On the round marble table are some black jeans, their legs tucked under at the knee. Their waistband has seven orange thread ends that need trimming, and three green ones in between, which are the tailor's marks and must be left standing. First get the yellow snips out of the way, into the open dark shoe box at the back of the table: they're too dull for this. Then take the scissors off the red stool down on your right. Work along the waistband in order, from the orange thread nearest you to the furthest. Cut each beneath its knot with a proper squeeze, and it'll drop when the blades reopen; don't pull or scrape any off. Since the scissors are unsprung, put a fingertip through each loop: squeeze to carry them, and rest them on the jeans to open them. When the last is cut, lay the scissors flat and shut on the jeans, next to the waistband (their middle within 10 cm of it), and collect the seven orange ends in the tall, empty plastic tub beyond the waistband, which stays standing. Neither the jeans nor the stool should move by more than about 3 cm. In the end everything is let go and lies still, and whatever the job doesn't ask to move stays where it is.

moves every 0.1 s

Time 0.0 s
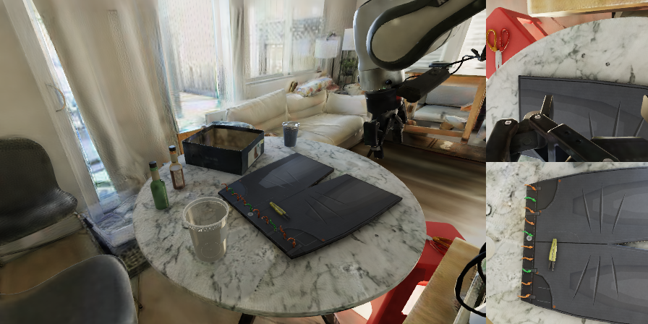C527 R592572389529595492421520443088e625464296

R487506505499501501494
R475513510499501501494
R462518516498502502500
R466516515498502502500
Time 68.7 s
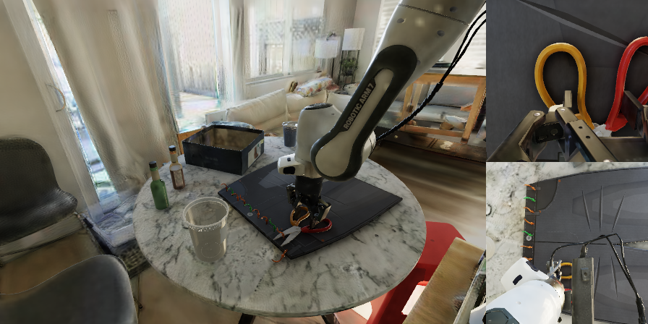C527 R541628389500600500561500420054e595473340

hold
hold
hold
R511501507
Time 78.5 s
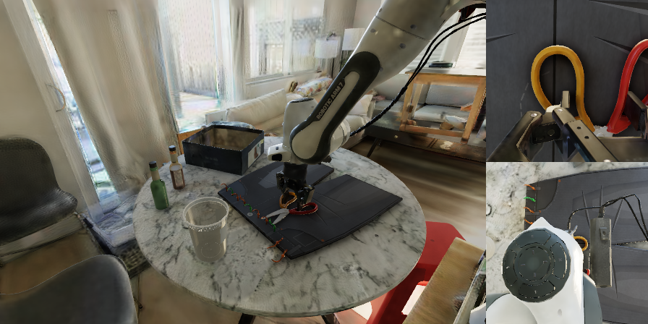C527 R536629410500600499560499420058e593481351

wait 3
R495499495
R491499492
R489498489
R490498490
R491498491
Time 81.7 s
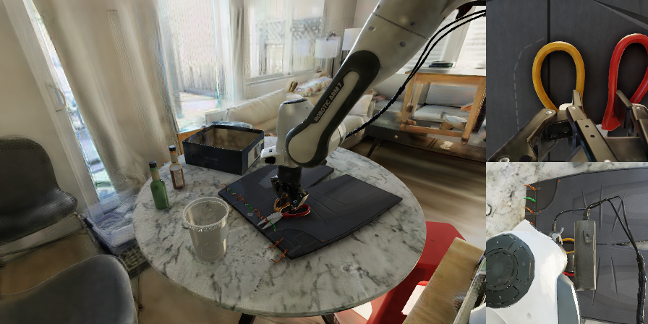C527 R531628404500600500560500420038e591480349

hold
hold
R500500501500500500517
R500500501500500500517
R500500501500500500517
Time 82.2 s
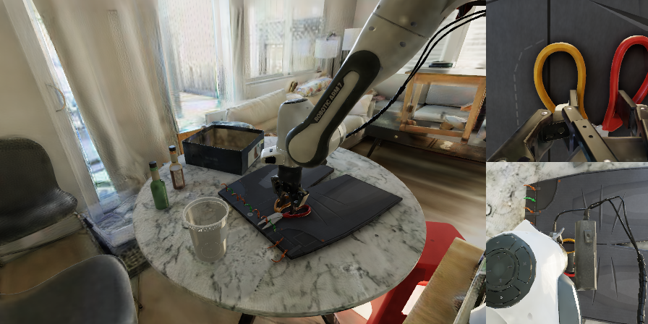C527 R531628405500600500560500420048e591480349

R499500501500500500510
R498500499
R497500499
R497500499
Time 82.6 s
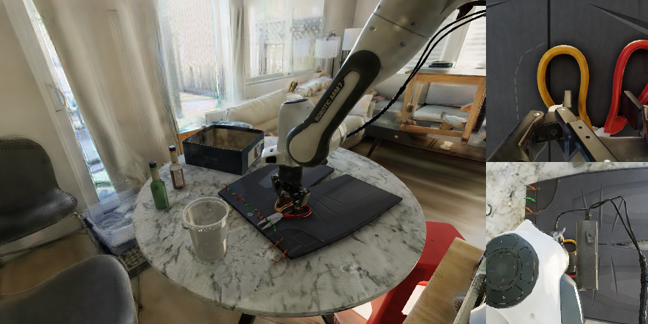C527 R531628405500600500560500420054e591480349

R497500499
R497501499
R498501499
hold
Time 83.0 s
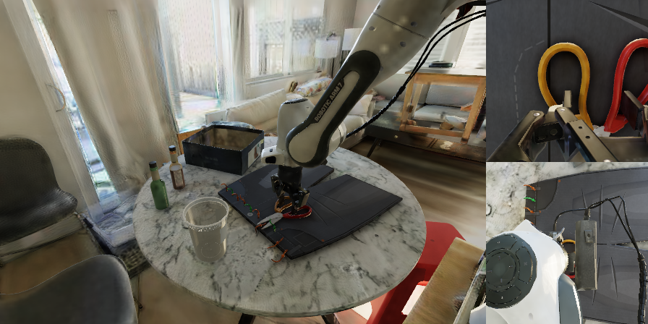C527 R531628405500600500560500420054e591480349

hold
R509501507
R520502513
R530503521
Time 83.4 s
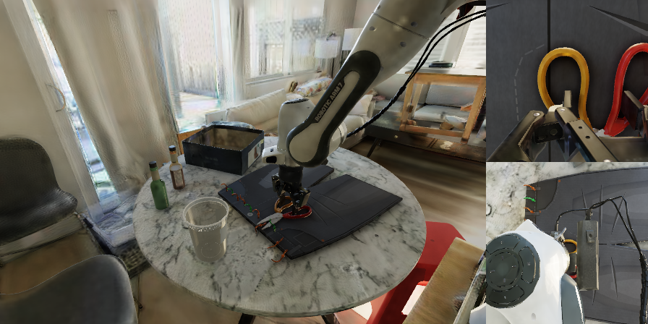C527 R533628406501600500560500420054e592480350

R535503525
R534503524
R529503519500499501510
R523502515500498501510
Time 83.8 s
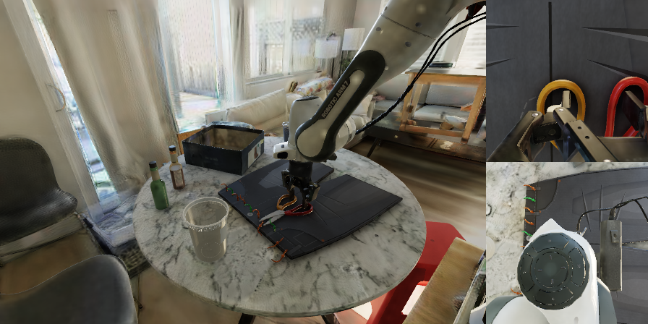C527 R542628413501600500559499419061e595480351

R519502512500498501507
R514502509
R512502507
R511502507
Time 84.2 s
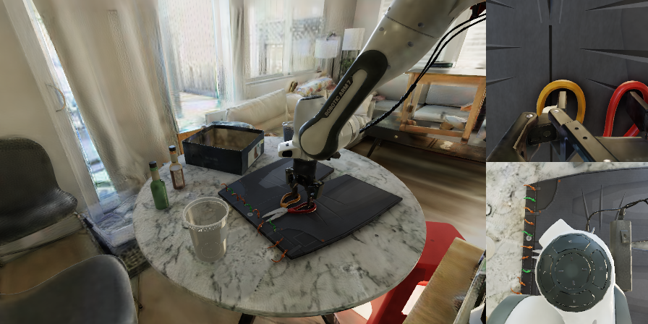C527 R545628415501600500560499420064e597480352

R512502507
R512502508
R510500507
R508498505
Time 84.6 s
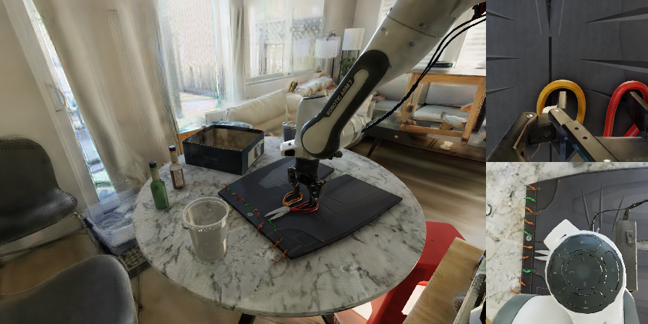C527 R547628417501600500560499420064e597480352

R505498504
R504498503
R504498503500499501460
R504498503500499501460
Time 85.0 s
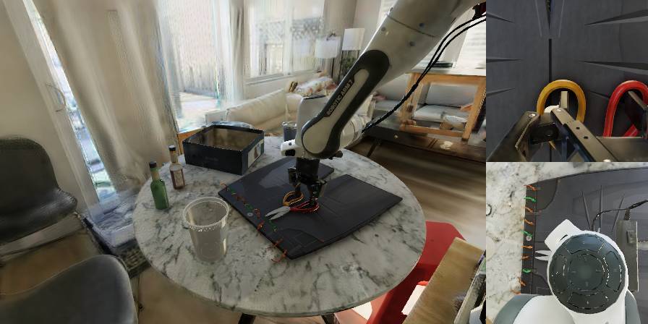C527 R547628417501600500560499420056e597480352

R504498503500499501460
R503498502500500501460
R502498501500500501460
R501498500499500501469
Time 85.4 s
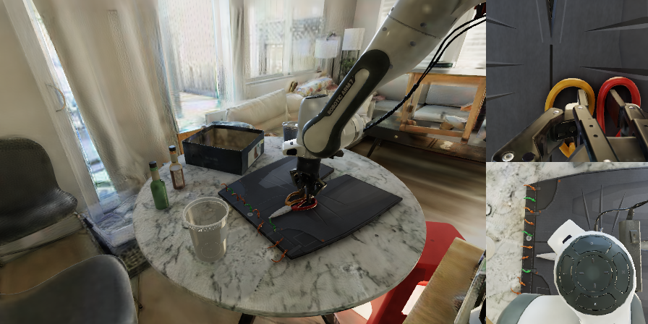C527 R549628418501600500561500420027e598480353

R500499499500500500473
R499499498500500500473
R499499498500500500473
R499499498
R499499498
R499499498
R499499498
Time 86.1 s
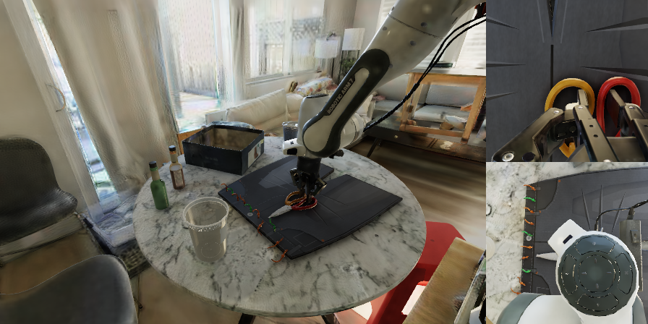C527 R548628418500600500561500421027e598480352

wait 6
R500499500
R500497500
R490497511
R479498521500499500490
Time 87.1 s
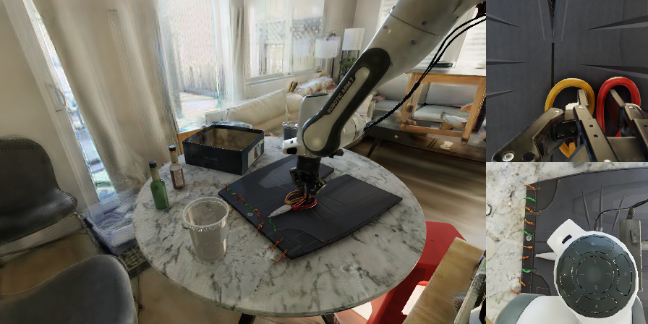C527 R547626418500600501561501421027e598480352

R472499529
R474504523
R480511514
R488514507
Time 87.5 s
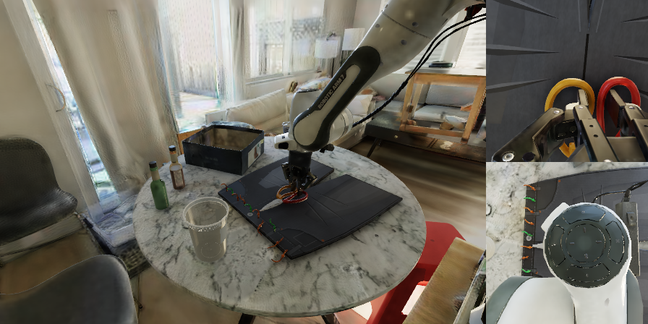C527 R541625423499600502562502422027e596481354

R494513504
R497510505498501498514
R497507506498501498510
R497506506499501498510
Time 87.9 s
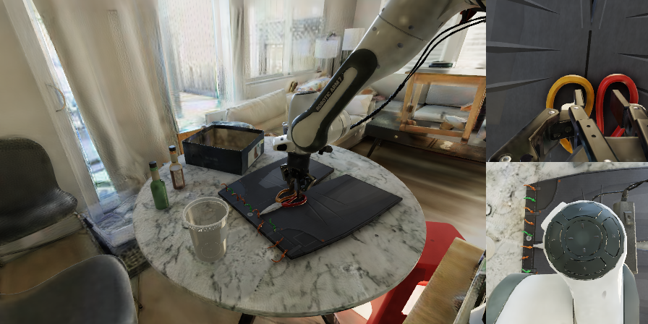C527 R541626423499600501562501422035e596482355

R498507505
R498507504
R500507503
R501505503
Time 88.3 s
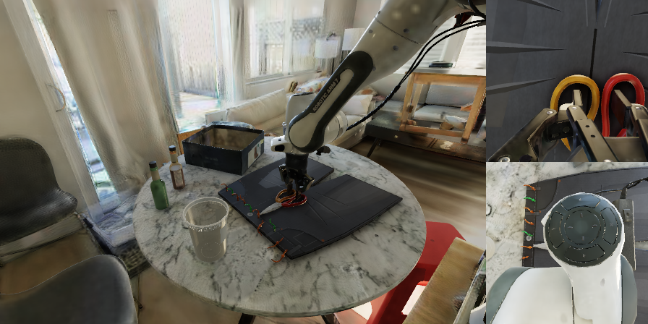C527 R540627424500600500561500421036e595484356

R502502503
R502500502
R502498501
R502498500
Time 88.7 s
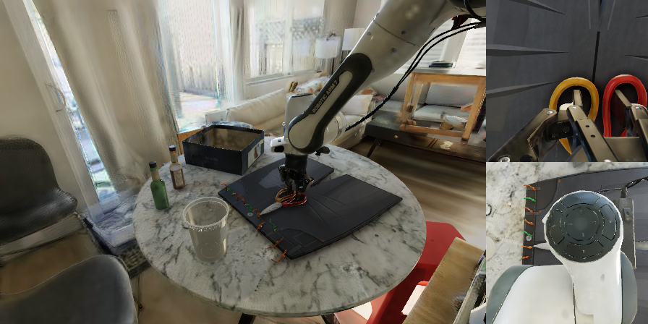C527 R540628424501600500561499421036e594484357

R494499495
R487499490500501500500
R487499490
R486499489
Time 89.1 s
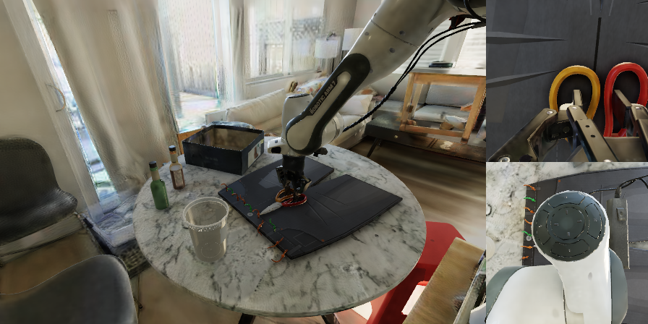C527 R537628422501600500561499421036e593484356

R488499490
R489500491
R490500492
R492500494
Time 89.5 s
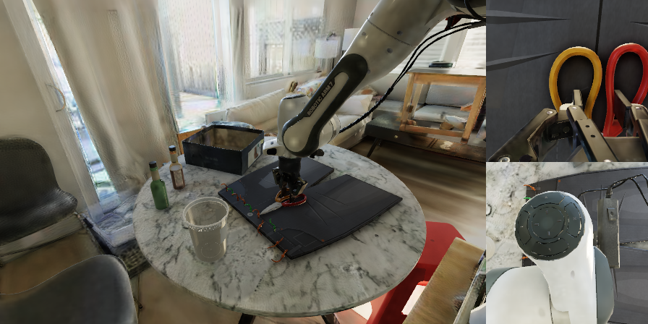C527 R533628420501600500561499421036e592484356

R495500496
R498500498
R499500499500501501521
R499500499500500501521
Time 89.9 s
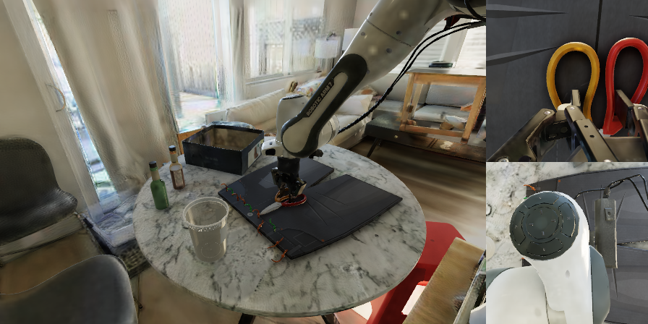C527 R533628419501600500561499420044e592484355

R500500499500500501518
R500500499500500501509
hold
hold
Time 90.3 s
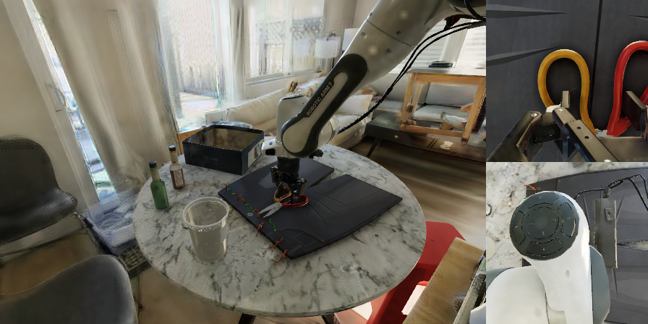C527 R533628419501600500561499420058e592484355

hold
hold
hold
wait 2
R497501497
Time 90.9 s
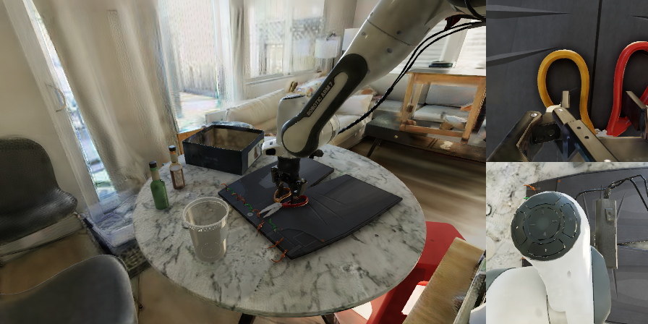C527 R533628419500600500560500420058e592484356

R495500495
R493500494
R493500494
R495500496
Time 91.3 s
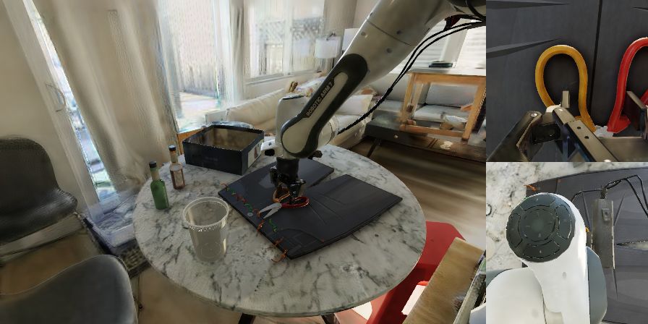C527 R531628418500600500561500421058e592484355

R497500497
R498500498
R498500499
R498500499
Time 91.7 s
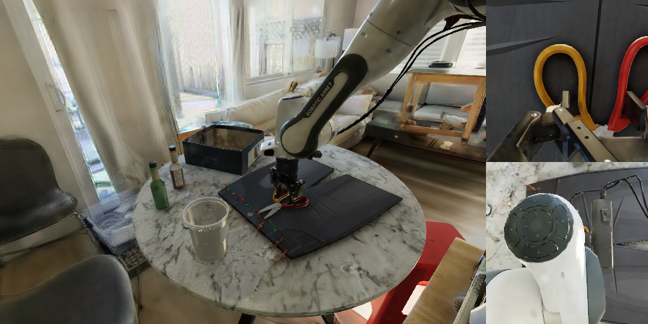C527 R531628418500600500561500421058e592484355

hold
hold
hold
R502500501
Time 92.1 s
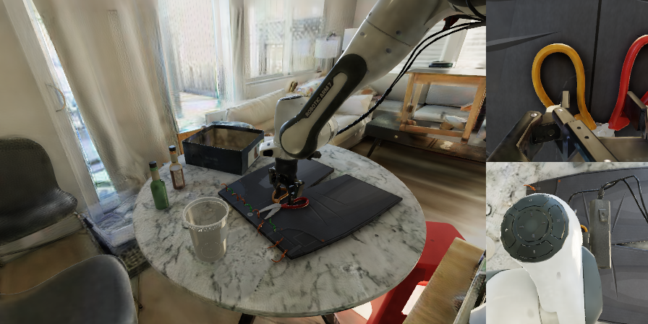C527 R530628417500600500561500420058e591484355

R502500501
R502500501
hold
hold
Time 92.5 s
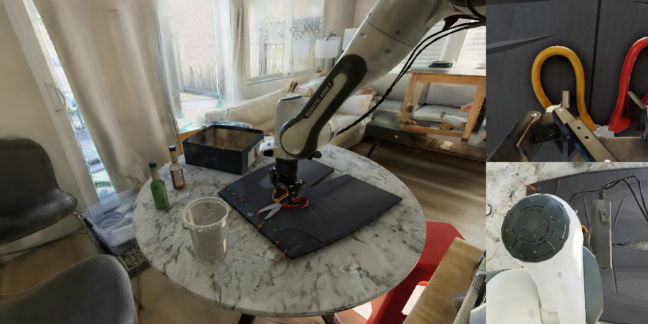C527 R531628418500600500560500420058e591484355

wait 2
R495500495500501500500
R491500492
R488500489500502500500
R489500490
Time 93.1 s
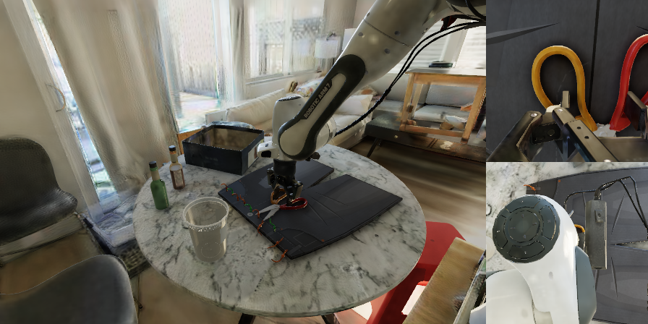C527 R528628416500600500560500420058e590484355

R491500491
R493500492
R494500492
R494499492
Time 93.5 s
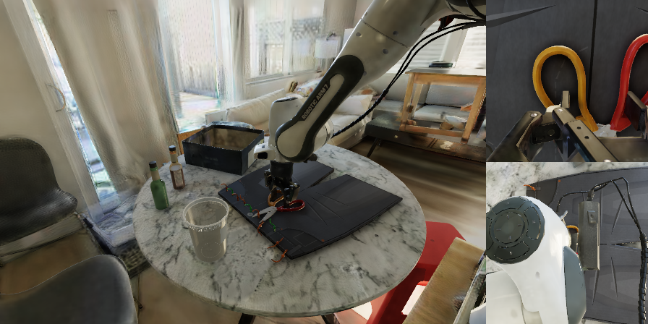C527 R526628413500600500559500419058e589484354

R495499493
R498499495
R500499497
R501498498
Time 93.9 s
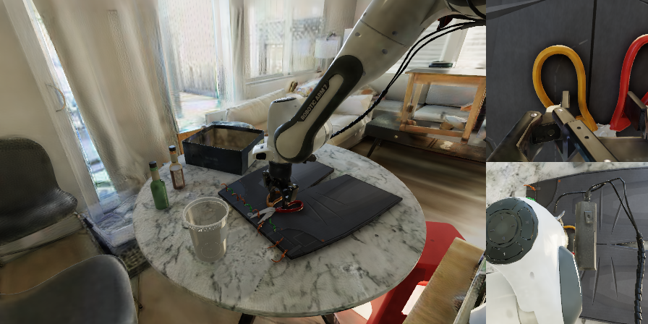C527 R525628413500600500559500419058e588484354

R501498498
R501498498
R501498498
R501498498500501499460
R501498498500501499460
R501498498500500499460
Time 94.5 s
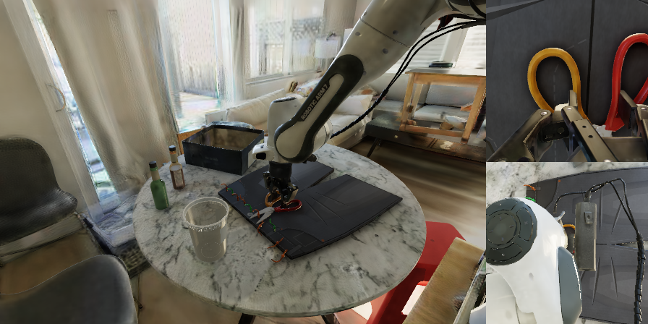C527 R525628412500600500559500419041e589484353

R501499499500500499460
R501500500500500499462
R500500500500500500463
R500500500499500500463
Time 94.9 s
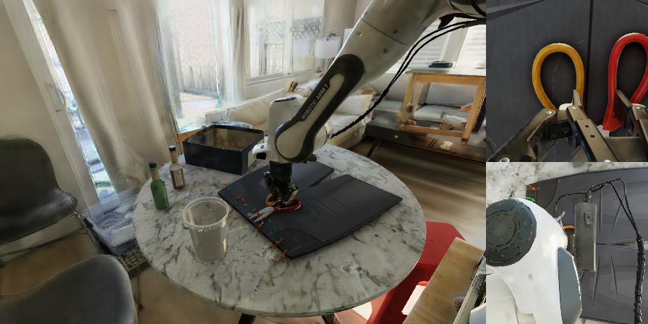C527 R525628412500600500558500419038e589484353

hold
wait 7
R500500500500500500517
R500500500500500500517
R500500500500500500517
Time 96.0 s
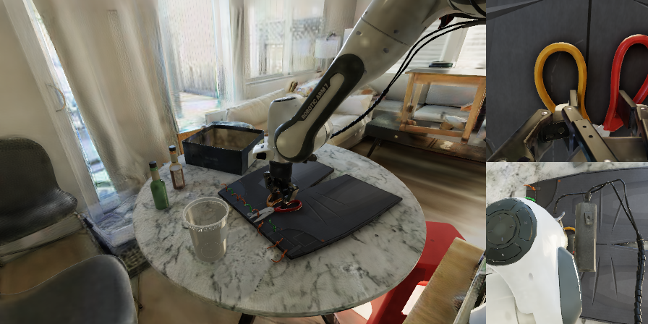C527 R525628412500600500558500419044e589484353

R500500501500500500510
hold
hold
hold
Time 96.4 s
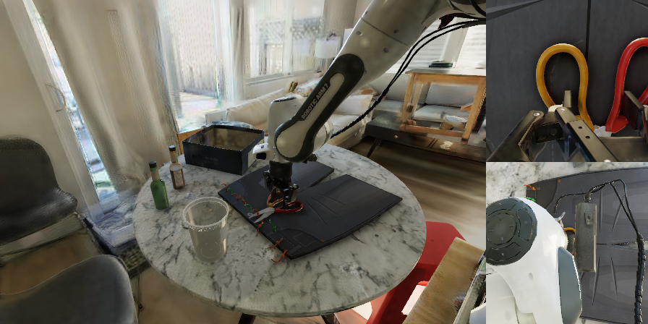C527 R525628412500600499558499419055e589484353

hold
hold
hold
hold
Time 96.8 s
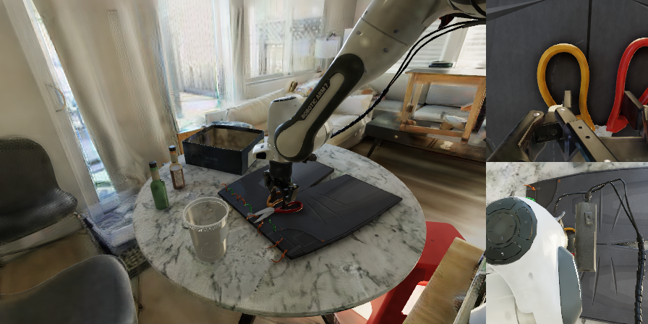C527 R525628412500600500558499419055e589484353

hold
R511501508500498500500
R523502515
R533503522500497500500
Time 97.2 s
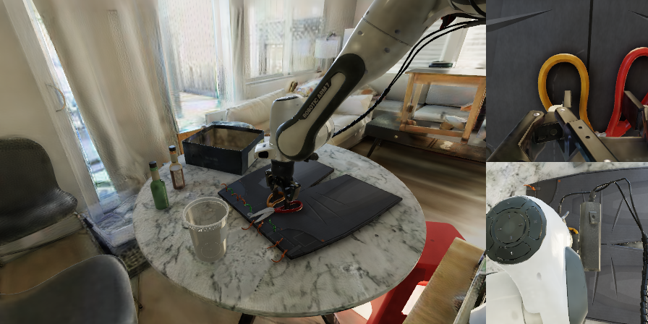C527 R528628415500600500559499419055e590484354

R535503524
R532503521
R526503516500498500510
R520503511500498500510
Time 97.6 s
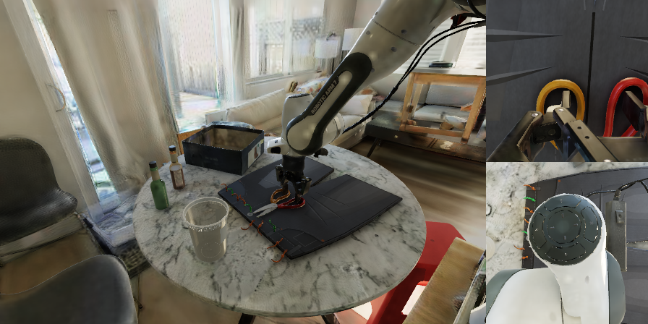C527 R538628422500600500559499419061e594484356

R516503508500498500507
R512503506
R510503505
R510503505
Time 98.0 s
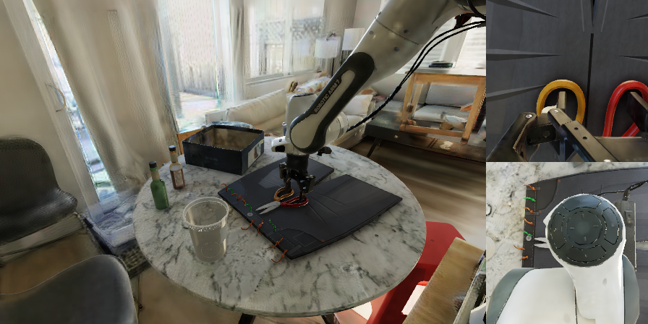C527 R541628424500600500559500419065e596484357

R510503505
R510503505
R508501504
R505499502
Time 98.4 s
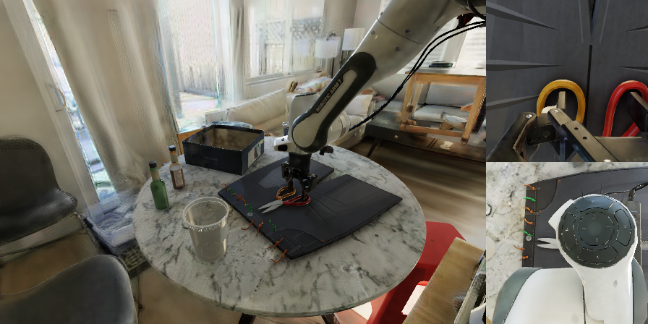C527 R543628425500600500559499420065e596484357

R503499501
R502499500
R502499500500498500460
R502499500500498500460
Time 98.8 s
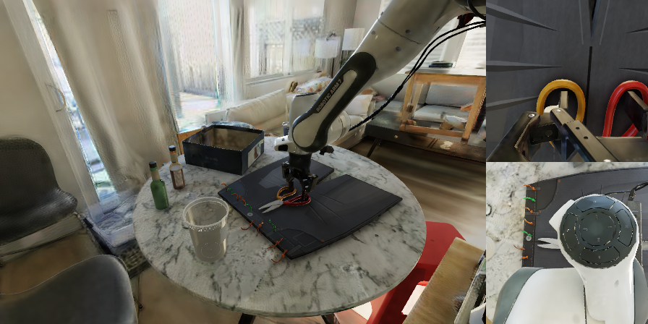C527 R543628426500600500560499420056e597484357

R502499500500499500460
R502499500500500500460
R501499500500500500460
R501499499500500500468
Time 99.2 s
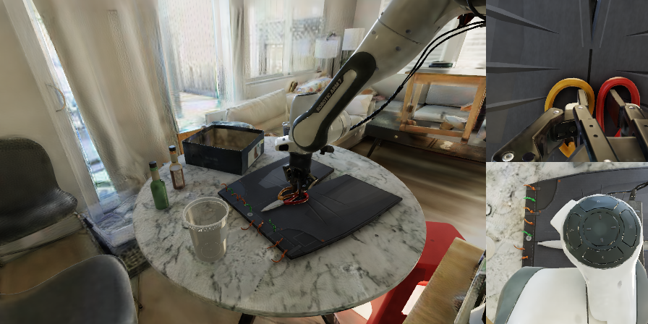C527 R544628426500600500560499420027e597484357

R500499499500500500473
R500499499500500500473
R499499499500500500474
R500499499
R500499499
R500499499
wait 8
R500499500
R500497500
R490498511
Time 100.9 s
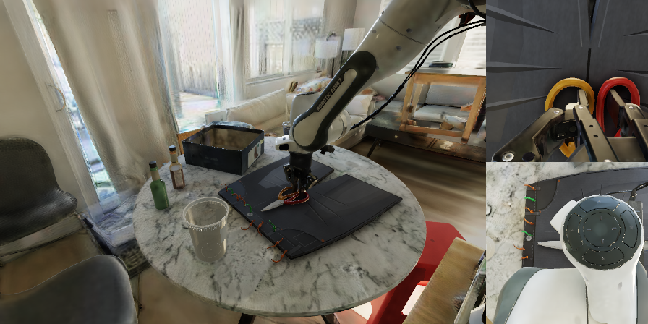C527 R544627426500600499560499420027e596484357

R480498523500499500490
R474500530
R468503538
R465509543500498500490
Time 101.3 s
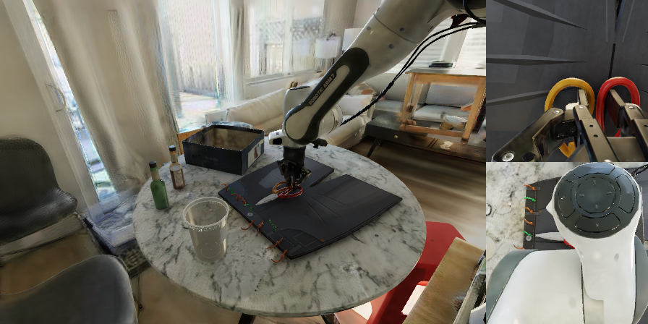C527 R538624432501600500561500421027e595486358

R467512542
R474516531
R481518520
R489516513
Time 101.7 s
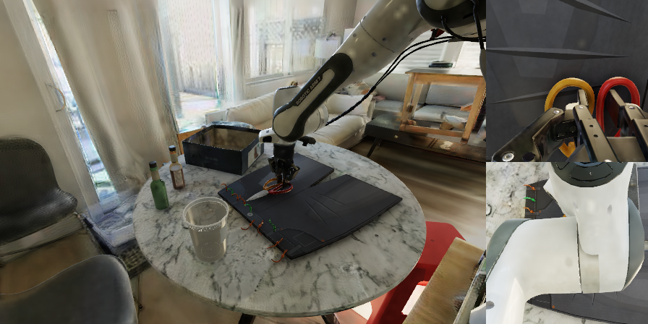C527 R531625438500600500562500422027e591491362

R494513510
R497509510500500500514
R498507510500500500510
R498507508500500500510
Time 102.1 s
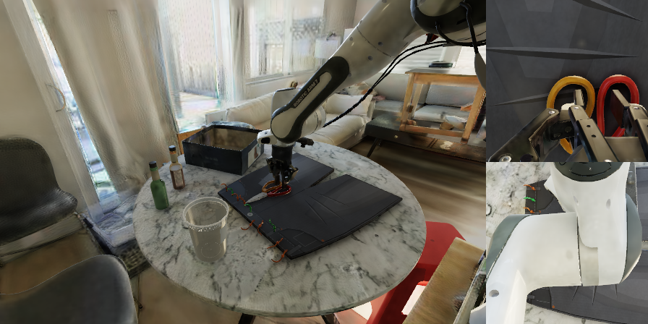C527 R530626439500600500562500422035e591493364

R499506506
R500505503
R501503501
hold
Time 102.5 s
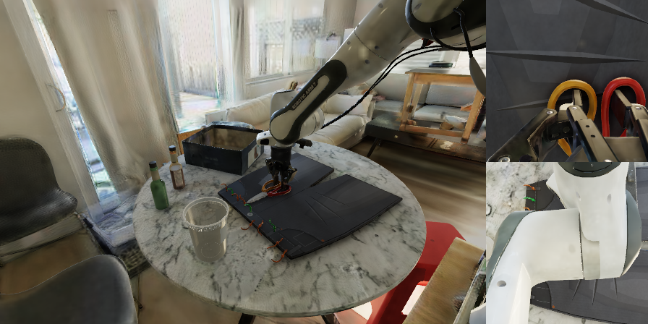C527 R529628440500600500563500422036e590494365

hold
hold
hold
R500499498
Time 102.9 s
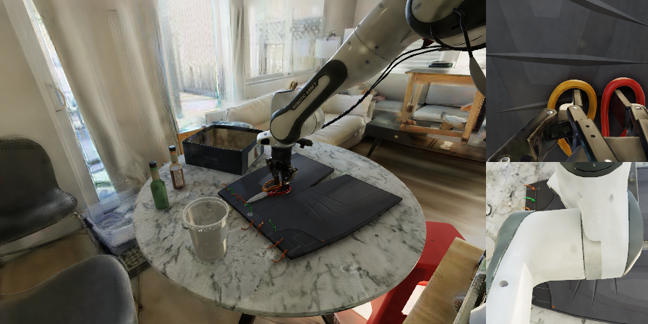C527 R530628441500600500563500422036e590494365

R492500493500501500500
R486500489500502500500
R486500489
R485501488
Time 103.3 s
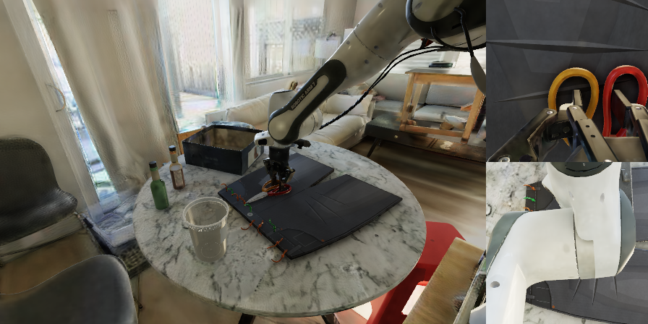C527 R527628439499600499562500422036e590495365

R486501489
R487501489501503499500
R489501490501503499500
R491501492
